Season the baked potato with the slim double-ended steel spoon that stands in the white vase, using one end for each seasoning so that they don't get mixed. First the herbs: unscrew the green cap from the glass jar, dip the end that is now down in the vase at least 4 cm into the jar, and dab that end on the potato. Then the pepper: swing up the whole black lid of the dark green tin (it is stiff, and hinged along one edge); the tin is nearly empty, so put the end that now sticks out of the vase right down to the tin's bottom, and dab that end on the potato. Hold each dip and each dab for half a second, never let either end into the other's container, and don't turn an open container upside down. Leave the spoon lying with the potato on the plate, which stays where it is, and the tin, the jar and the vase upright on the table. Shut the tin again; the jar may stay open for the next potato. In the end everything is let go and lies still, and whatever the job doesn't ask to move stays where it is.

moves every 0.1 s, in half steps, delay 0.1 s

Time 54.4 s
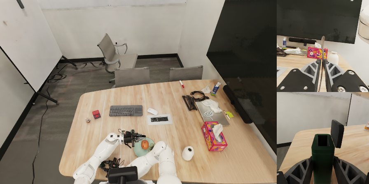C546 R416804346408521532533500594032e533738343 L506769386600491502501490401004e405756315

L500510500
L500510500
L500510500
L500500500
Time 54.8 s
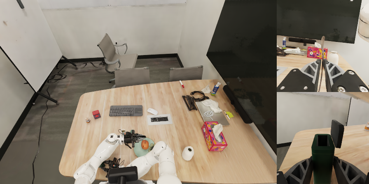C546 R416804346408521532533500594032e533738343 L506770385599490502501490400004e406756315

L500500500500500500497
hold
hold
L500502500
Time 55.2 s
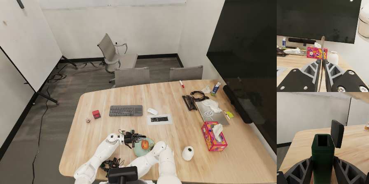C546 R416804346408521532533500594032e533738343 L506770385599490502501490400004e406756315

L500504500
L500504500
L498504500
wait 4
L500490500
L500476500502500502497
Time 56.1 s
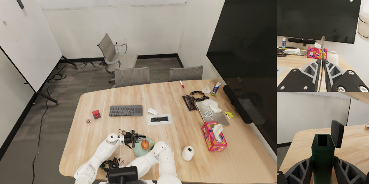C546 R416804346408521532533500594032e533738343 L506770385599490502501490400004e406756316

L497468492519510515497
L493460483534520526497
L491462481540524531497
L494472478542524533497
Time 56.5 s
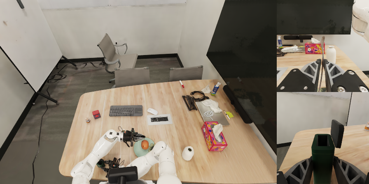C546 R416804346408521532533500594032e533738343 L504766383600506493493505400004e402751319

L493480480542524533497
L493484480542524533497
L494498478542524533497
L494506478542524533497
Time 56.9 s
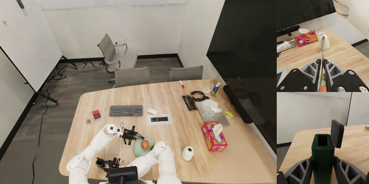C546 R416804346408521532533500594032e533738343 L502765379592535483472529409004e397742325

L494522476542526535497
L494532478542526535497
L494546476540526533497
L492554475540526533497
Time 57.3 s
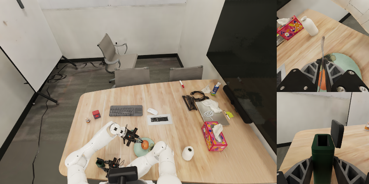C546 R416804346408521532533500594032e533738343 L499773376576563483447544427004e396735328

L494566476542524535497
L496568478542524533497e508504503
L496576474538526533497e512512501
L498580472536524531497
